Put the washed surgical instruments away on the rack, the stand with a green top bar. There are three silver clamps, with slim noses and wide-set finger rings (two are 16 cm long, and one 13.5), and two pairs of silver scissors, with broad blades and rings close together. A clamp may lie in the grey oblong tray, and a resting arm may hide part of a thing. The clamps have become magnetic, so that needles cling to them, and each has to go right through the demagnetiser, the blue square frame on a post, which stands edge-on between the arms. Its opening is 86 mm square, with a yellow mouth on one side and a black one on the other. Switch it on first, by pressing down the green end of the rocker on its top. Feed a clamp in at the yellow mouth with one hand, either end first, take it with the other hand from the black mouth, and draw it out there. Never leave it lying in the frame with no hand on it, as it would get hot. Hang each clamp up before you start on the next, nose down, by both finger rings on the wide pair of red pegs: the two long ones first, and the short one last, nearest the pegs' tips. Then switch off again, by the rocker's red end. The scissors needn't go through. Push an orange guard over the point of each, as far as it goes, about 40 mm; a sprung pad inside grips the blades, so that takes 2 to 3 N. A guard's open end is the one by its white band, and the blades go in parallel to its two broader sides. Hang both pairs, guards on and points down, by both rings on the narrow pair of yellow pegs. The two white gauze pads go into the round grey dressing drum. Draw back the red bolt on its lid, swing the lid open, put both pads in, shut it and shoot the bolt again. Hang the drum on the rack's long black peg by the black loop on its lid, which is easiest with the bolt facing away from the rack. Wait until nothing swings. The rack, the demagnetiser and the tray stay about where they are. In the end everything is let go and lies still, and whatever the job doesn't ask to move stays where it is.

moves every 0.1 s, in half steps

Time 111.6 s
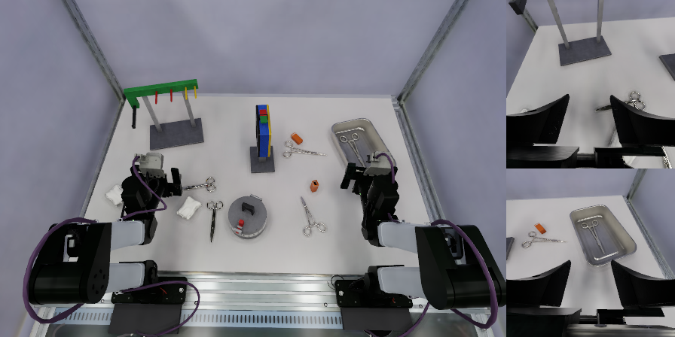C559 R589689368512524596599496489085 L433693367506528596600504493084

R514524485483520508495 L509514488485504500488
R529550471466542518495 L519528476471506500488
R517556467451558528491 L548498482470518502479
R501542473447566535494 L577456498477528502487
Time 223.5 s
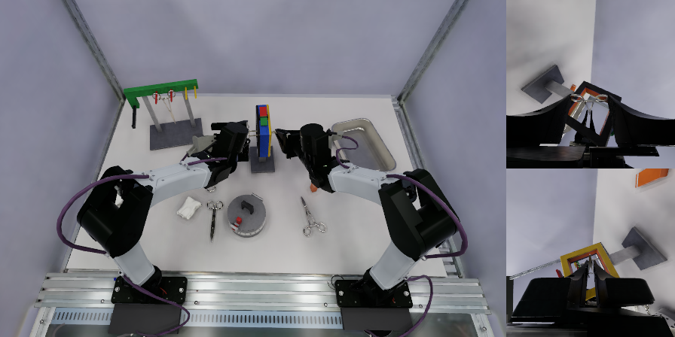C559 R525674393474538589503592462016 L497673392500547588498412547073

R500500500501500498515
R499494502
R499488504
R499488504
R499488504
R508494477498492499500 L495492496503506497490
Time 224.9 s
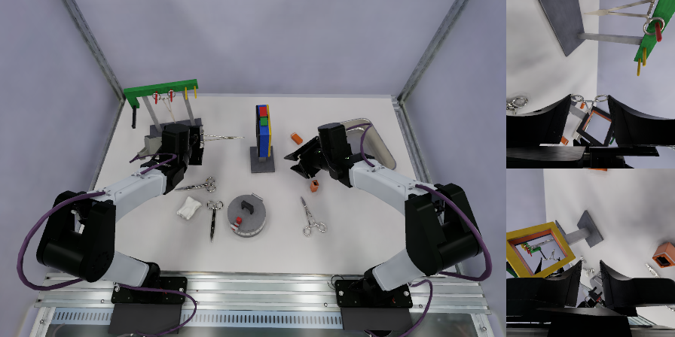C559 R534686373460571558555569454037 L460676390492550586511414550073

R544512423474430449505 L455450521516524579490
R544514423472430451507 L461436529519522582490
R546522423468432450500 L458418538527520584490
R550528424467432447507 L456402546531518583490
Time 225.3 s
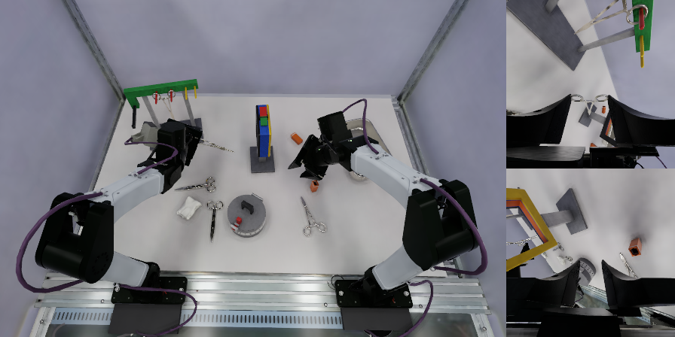C559 R538687365463585538582549470045 L455676390487545588548425545073

R554528426465434445500 L453392549534518582490
R553524429468434443500 L453390549535516584490
R553520434470434444500 L454390547535516584490
R544516437472434445500 L454392546535516584490
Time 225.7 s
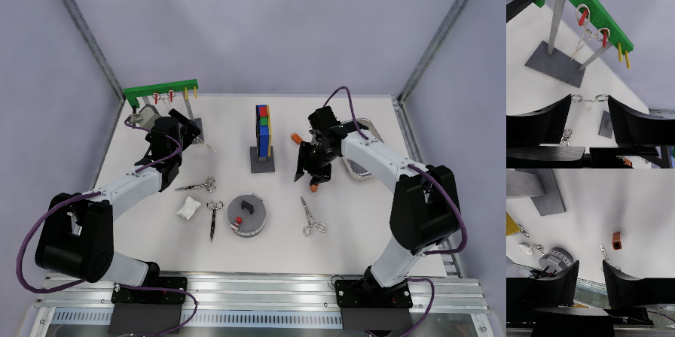C559 R543691359476596517596525493049 L448669394482531593578447532073

R539514442473434447500 L455394544532516586490
R526516451477442454500 L456404540531514583490
R516516459481448462500 L459414536527514582490
R510524470487464472500 L464434532522514570490
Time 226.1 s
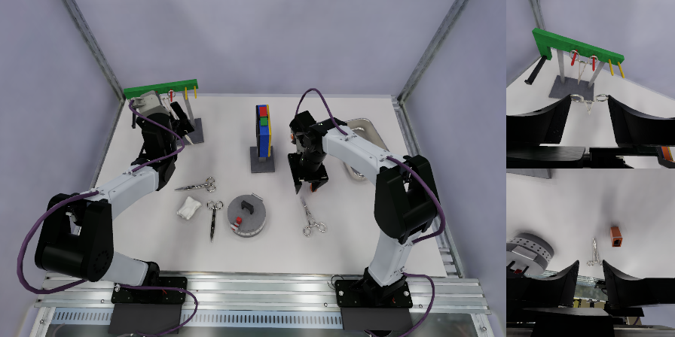C559 R543695353492600504598507520049 L441660398480514597595478523073

R509528484491476481500 L469454529515512560490
R514526487494488486500 L476476533509510544490
R520526487492496490500 L483490539506508531490
R518518488494498490500 L489490549505506518490
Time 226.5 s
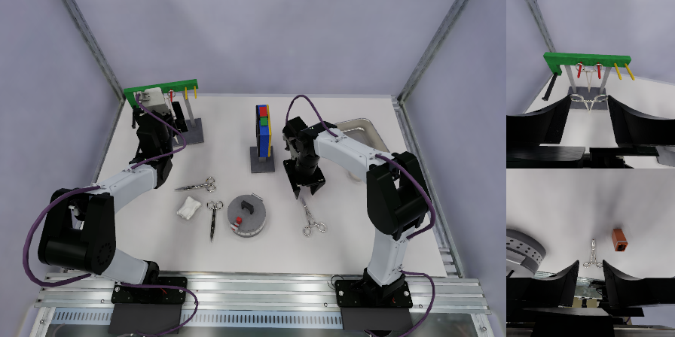C559 R543699352497600501596503527049 L436659400480510598598498520073

R516512488494500492500 L490480558508506508490
R513506491496500493500 L494458559514504502490
R511502491495500495500 L497444555517504498490
R511502491495500495500 L501448542517504498490
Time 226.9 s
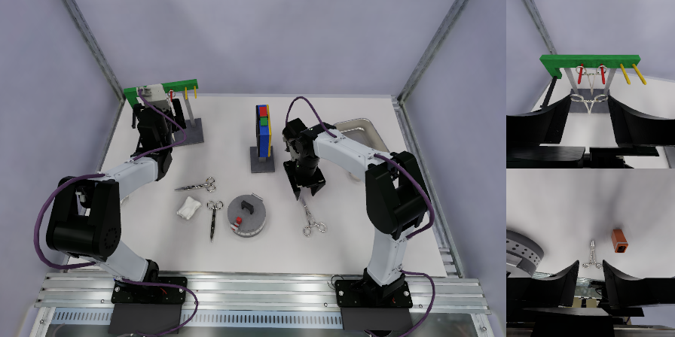C559 R544700351498600500596502528049 L433662406480511597598503520073

R511502491495500495500 L506454533515504498490
R511502491495500495500 L506460524513504497490
R511502491495500495500 L506462522513504497490
R508500492 L506460522513504497490
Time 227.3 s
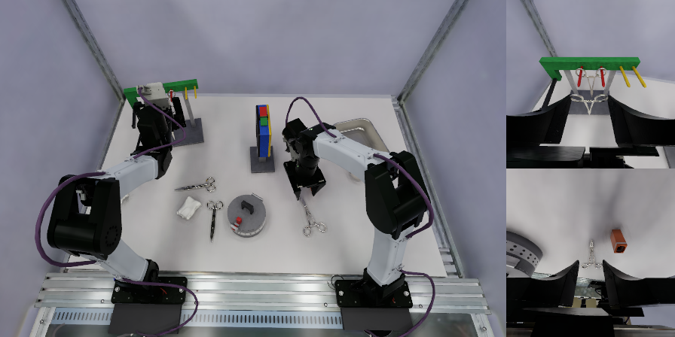C559 R544701351499600500596501528049 L433661407480511597598503520073

R506500493 L506460522513504497490
R504500493 L505464520513504497490
R501500496 L503474511511502499490
L503488505
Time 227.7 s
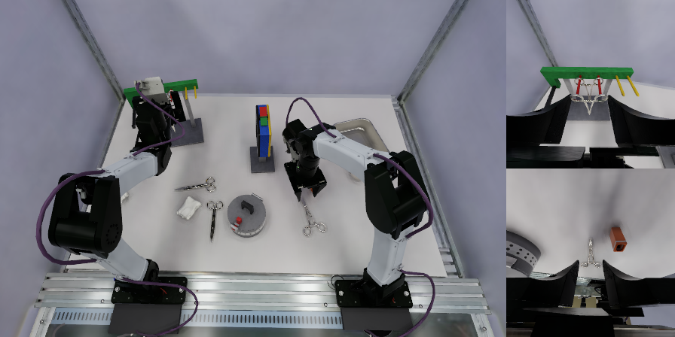C559 R545701351500600499596500528049 L434657410481505598598501519073

hold
hold
hold
hold
L497498518
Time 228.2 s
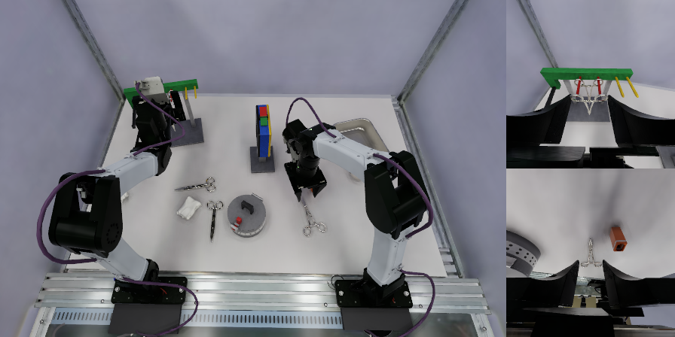C559 R545701350500600499596500528049 L434656410481505598598500519073

L494492536499502498490
L491498547
L487508546
L492512537
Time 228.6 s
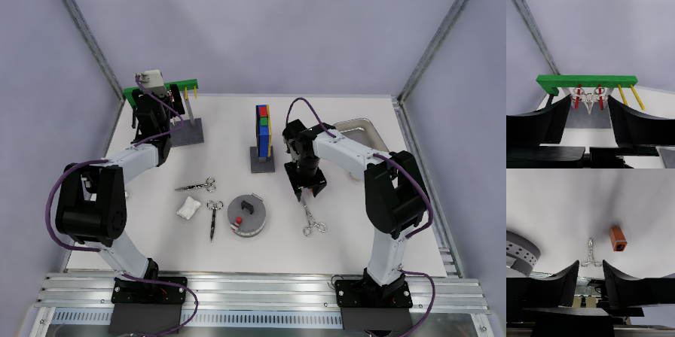C559 R545701350500600499596500528049 L432657417481505598598501519073

L494518529499500498490
L498516516
L496508507
L498498501
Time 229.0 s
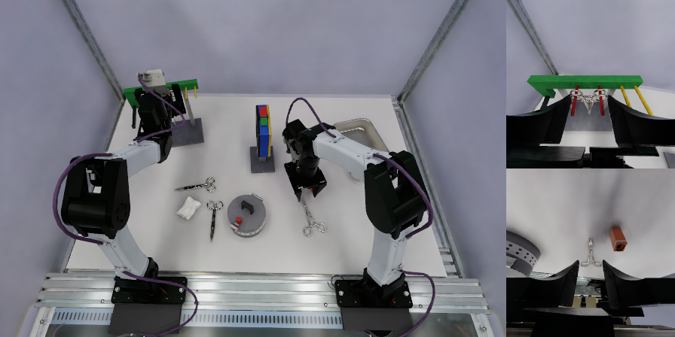C559 R545701350500600499596500528049 L432660420482506598598501518073

L496492501
L496494501
L496494501
L498494499
L498496499
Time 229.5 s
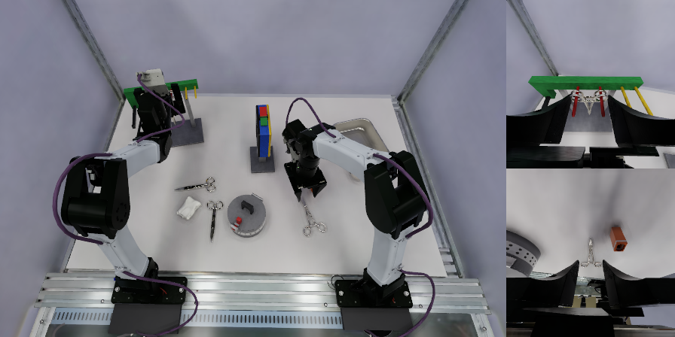C559 R545701350500600499596500528049 L432659420482506598598501518073

hold
hold
hold
hold
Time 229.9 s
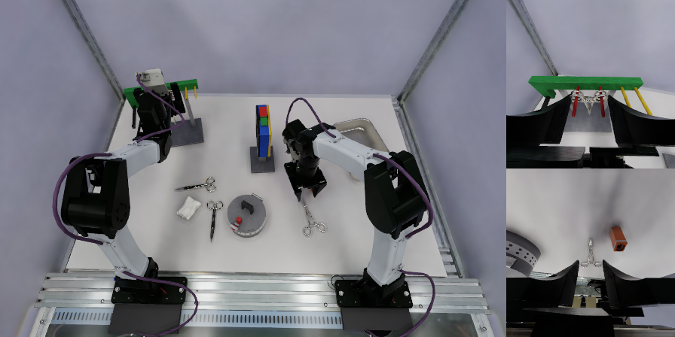C559 R545701350500600499596500528049 L432659420481506598598500519073

hold
R495518511505500504485 L500498500500500500514
R488538520509500507485 L500498500500500500509
R492552512505502504486 L501492480502498501508
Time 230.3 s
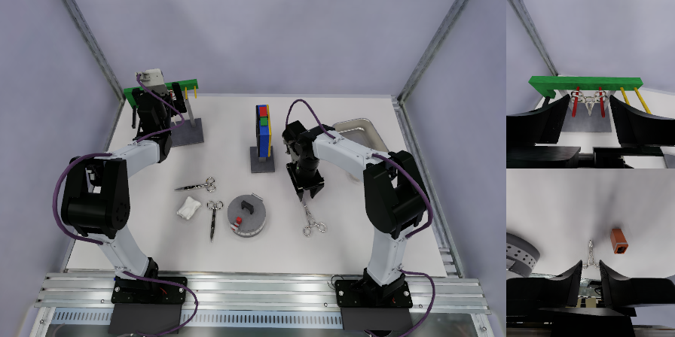C559 R545703351500600499596500528034 L432659420481505598598500519082

R496558507499502502500 L501488459
R496546505 L507494436
R496534505 L512504418
R496524507 L512512425496498501500
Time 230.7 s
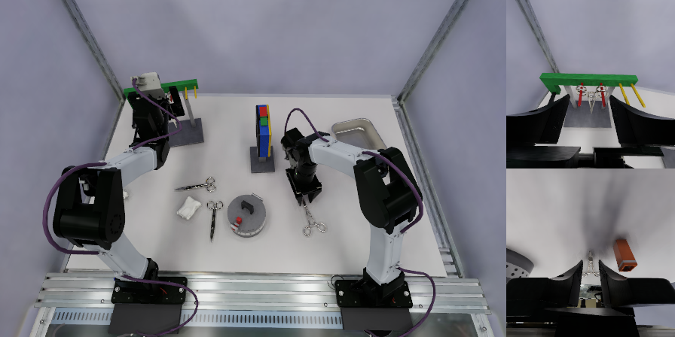C559 R545710350501600498596500528032 L432656413481503598598499519082

R496520507 L517522438494500500500
R499522504501502502500 L516526459491500502500
R501524498498502501500 L508530471491500502500
R501518498 L506530479491500502500
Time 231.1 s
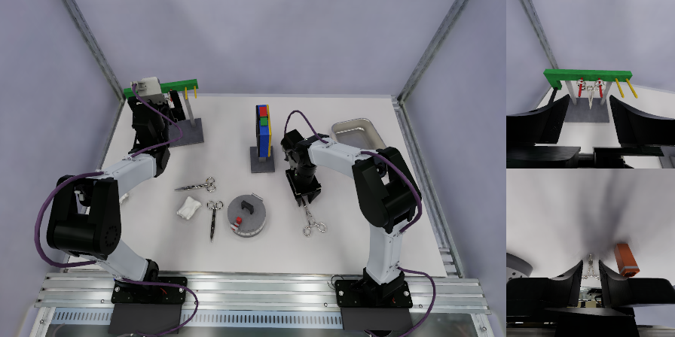C559 R545712351500600498596500528032 L433655409481502598598499519082

R501516498 L505530481491500502500
R501516498 L505530481491500502500
R501516498 L505530481491500502500
R501516498 L504526485493500502500
R501516498 L503514490
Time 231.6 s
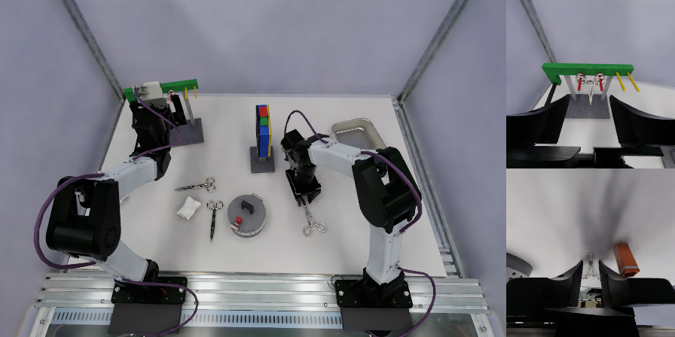C559 R545712351500600498596500528032 L434658407482505598598499518082

R501516498498502501469 L501506496
R501516498498502501469
R501516498498502501480
R499516498498502501493
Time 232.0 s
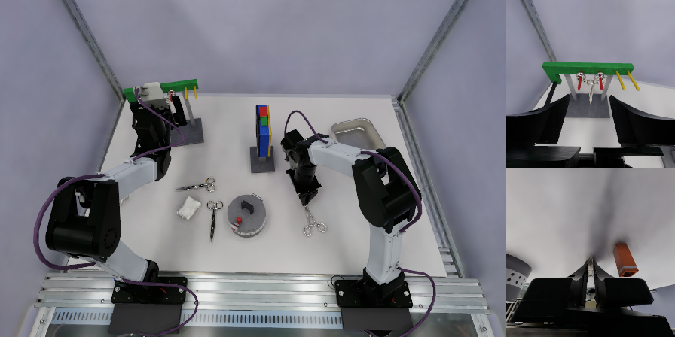C559 R545712351501600499596499528009 L434658407481505598598500519082

R499516498498502501493
R499516498498502501493
R499516498
R499516498
R499516498
R499516498
R499516498
R499516498
R499516498
R499516498
R499516498
R499516498
R499516498
R499516498
R499516498
R502490492496502501493 L503518490495490482500
R506464487492502498493 L505534483489482466500
R499436489498514508493 L533544472485476442500
R489406495503524519493 L555544465486472423500
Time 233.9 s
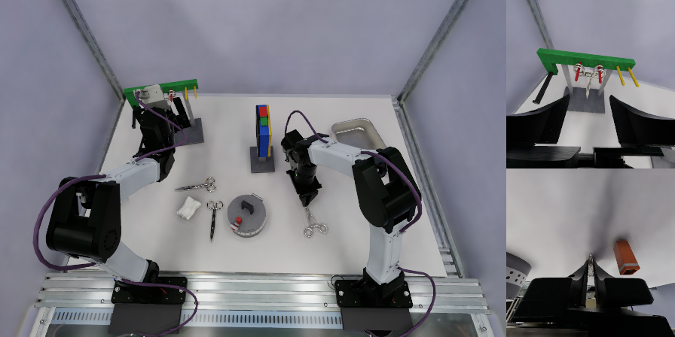C559 R545711349501600496596500527009 L437663404477513597596488524082

R483392531523544535493 L580532464489474412500
R480376565544558551493 L592520467492474407500
R497382578551570556493 L595510472495472405500
R509400573547574554493 L597498479499472404500
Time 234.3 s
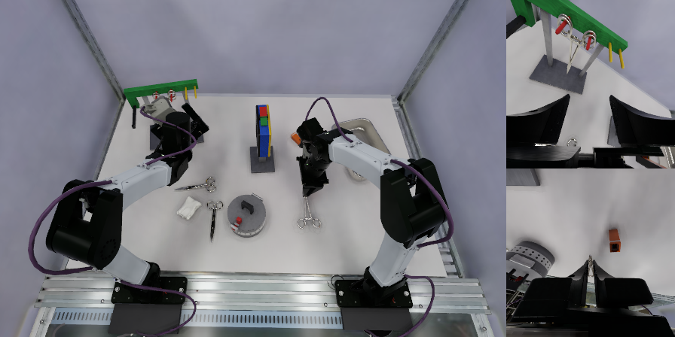C559 R546699354484598512599516504009 L453670398479530593582454533082

R512414570542574551493 L598488481502472403500
R511420574540574550493 L598486483502470403500
R509414581544574551493 L597482485500470402500
R511406588548576553493 L600480490500470401500
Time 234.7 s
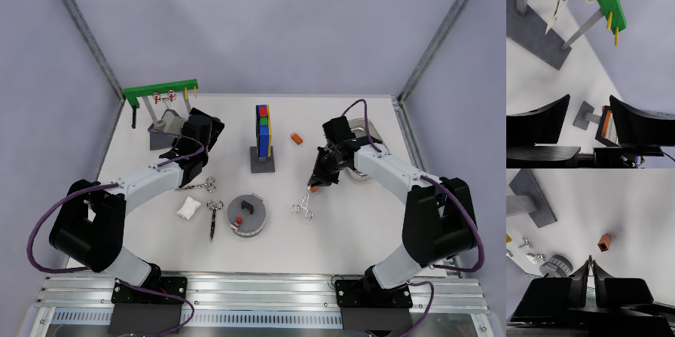C559 R550693360474591532590535473009 L471670393486539591553425540082

R513398597549578555493 L600486490500472402500
R516394602551578556493 L602494491497474406500
R516392606554578554493 L598506490493480419500
R518392607554578552493 L594510491491484433500
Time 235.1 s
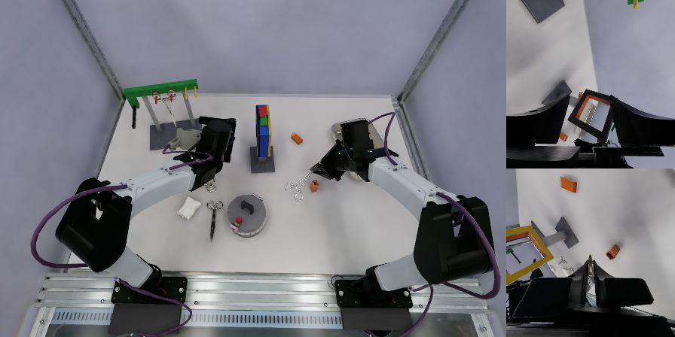C559 R552687369472579555566558452009 L487670389496544590516412544082

R522394610555580550493 L576512504492488452500
R531394614555584550493 L561514519494490469500
R535392615555584550493 L543512531497492481500
R533386615555582548493 L532508534499494489500
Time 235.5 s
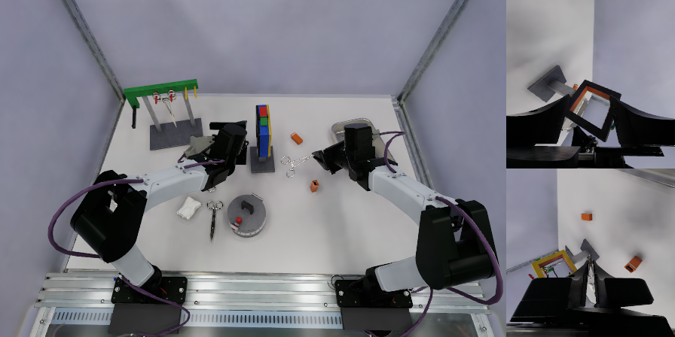C559 R555682380482565574534575443009 L496673390500547588502412547082

R525404606547572542493 L520502526500496494500
R516430594537562533493 L515492521502496494500
R490448568526542526493 L512488518502496494500
R467444551524526519493 L510490515
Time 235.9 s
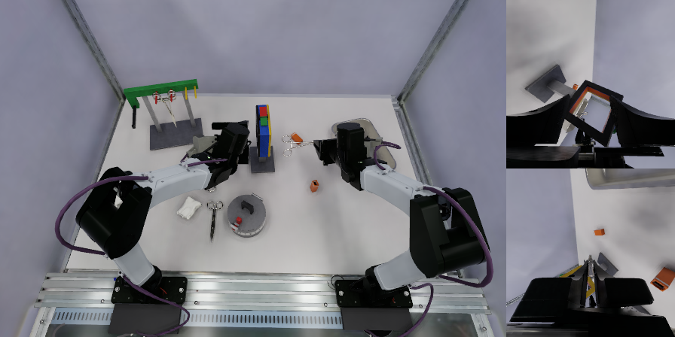C559 R556683389494558581510581442009 L497673391500548588500412548082

R459424543527514514493 L510490515
R458414538528508512493 L508492515
R476418535526508509493 L505496512
R491426533523508506493 L500502506
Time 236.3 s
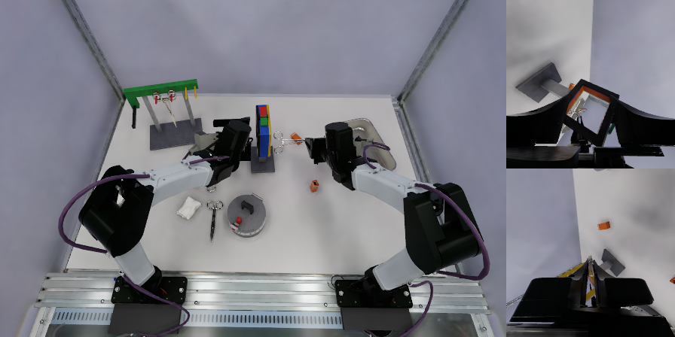C559 R549681390493556583507583445009 L498672392501547588498412547082

R500432531521508506493 L498506501
R502434530521508506493 L498506499
R500434529521506506493 L498502501
R500434529521506506493
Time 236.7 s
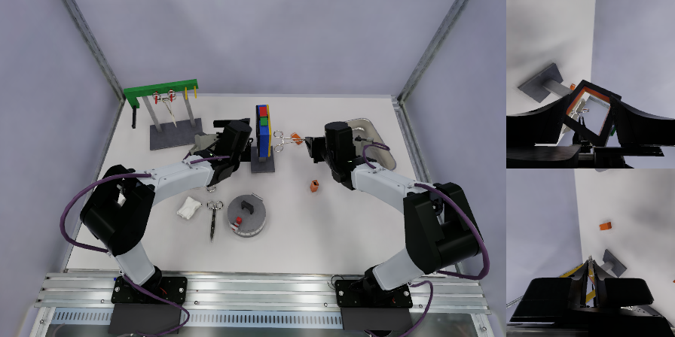C559 R549679391494554584506584446009 L498673392500548588498412548082

R499438525519506505493
R499452518515504504493
R500472506510502503493
R500486500
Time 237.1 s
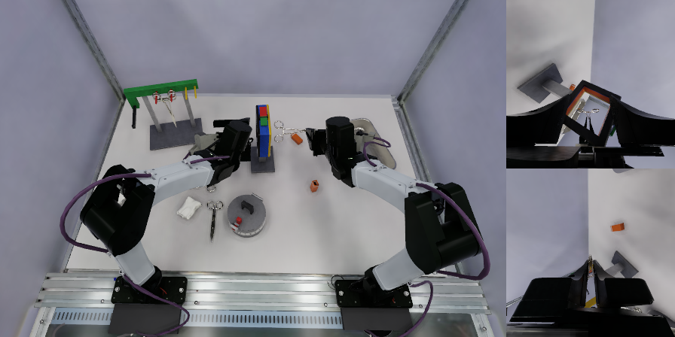C559 R550674394495548587503588452009 L498672392500548588498412548082

R499490496
R499494496
R500496494
R499500496
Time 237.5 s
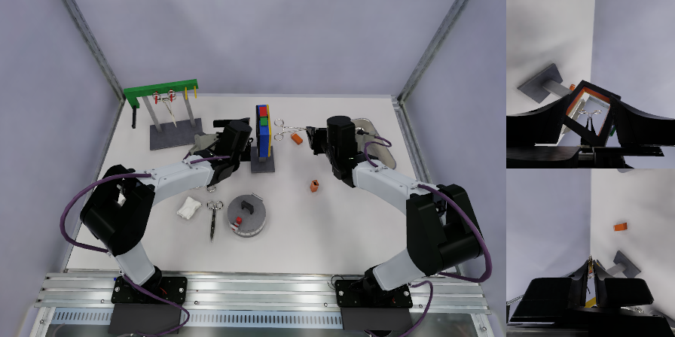C559 R550672394495547588503588453009 L498672392500548588498412548082

R499506496
R499510496
R499510496
R499510496
R499510496
R499510496
R495510495496500501493
R489508495495500505493
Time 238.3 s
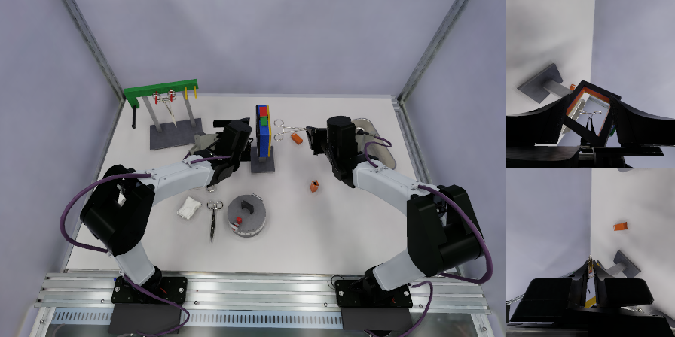C559 R549672394495547588503588453009 L498672392500548588498412548082

R474508497495506503493
R461512498496510501493
R436510499496508499493
R420508505496504499493
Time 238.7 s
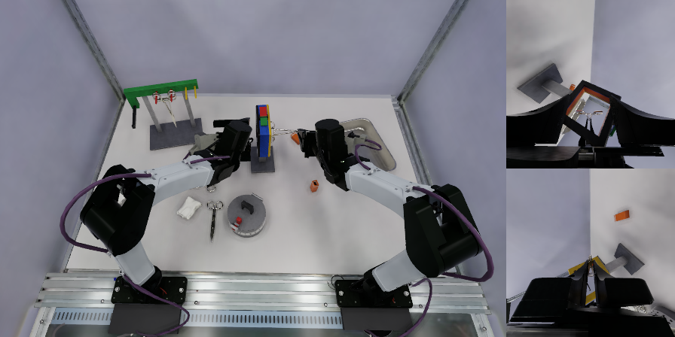C559 R540672392493547588501588453009 L498672392500548588498412548082

R430508512497504497493
R447510512497506497493
R466512511495508496493
R470514510495508496493
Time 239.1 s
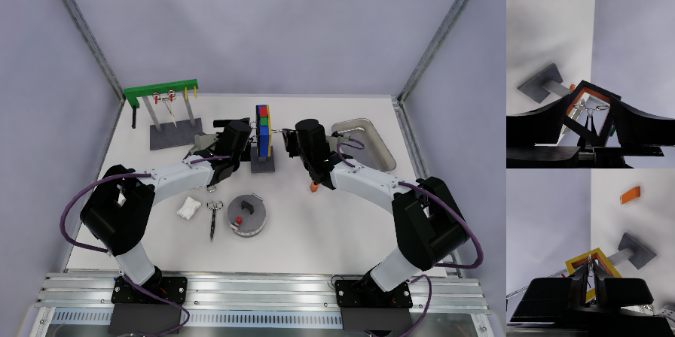C559 R530671392491546588501589454009 L498672392500548588498412548082

R470512510495504496493
R471512509
R481512509
R493512511497504497493
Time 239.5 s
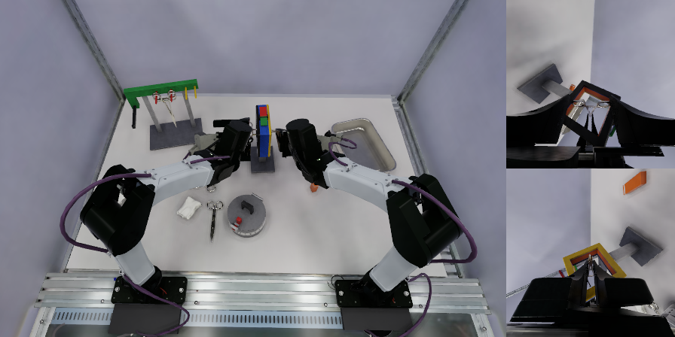C559 R525671391491546588502589454009 L498672393499547588498412547082

R501514511497504497493
R505514512497504495493
R505514512497504495493
R505514512497504495493
R503512511497504497493
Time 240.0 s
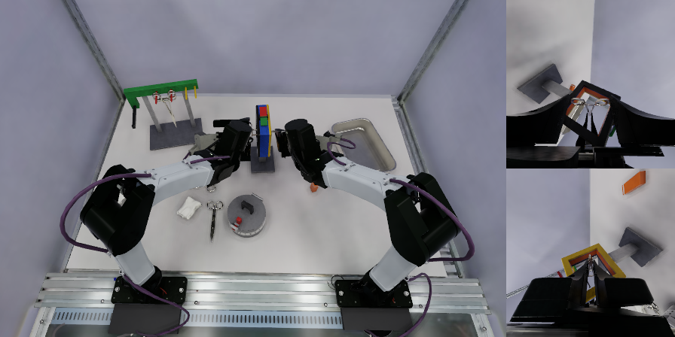C559 R525672392491547588502588453009 L498672393499547588498412547082

R504506509
R505502505
R506500502
hold
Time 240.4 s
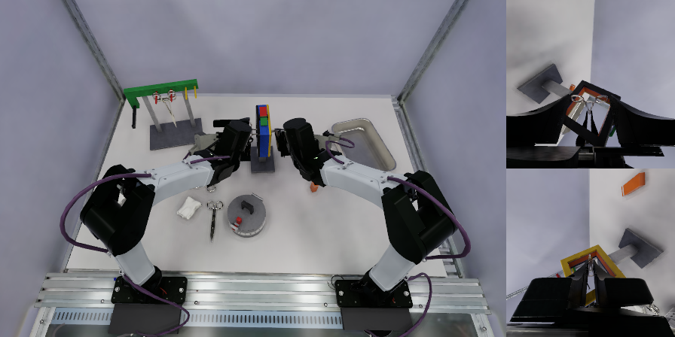C559 R525672393492548588502588452009 L498672393499547588498412547082

hold
hold
hold
hold
L500500500500502500460
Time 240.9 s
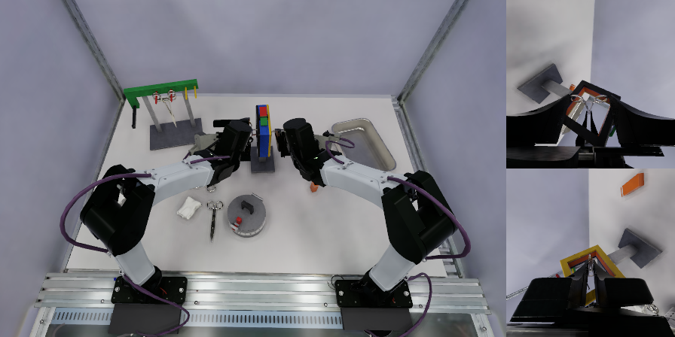C559 R525672392493548587502588452009 L498672393500547588498412547077

L500498500500500500460
L500498500500500500460
L500500500500500500460
L500498500500500500460
